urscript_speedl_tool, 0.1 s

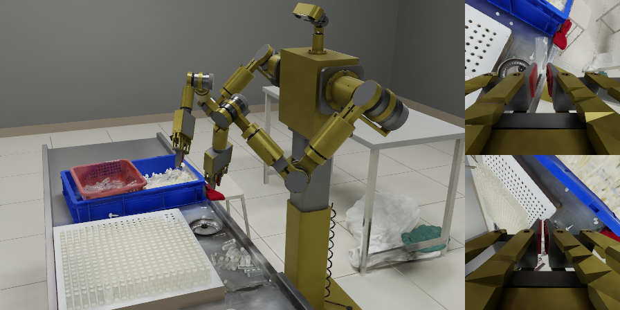R -201 687 1792, -9 80 -60, 44 57 69, 3. L -62 715 1663, -9 85 53, 71 -32 63, 14. Camera 894, 0 34 94, 100 0 0

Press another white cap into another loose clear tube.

speedl(in_tool([-0.067, -0.069, 0.060, 0.40, -0.22, -1.58]), a=5) # right
rq_move(255) # right
speedl(in_tool([0.053, 0.079, 0.044, -0.12, 0.32, -1.67]), a=5) # left
rq_move(232) # left
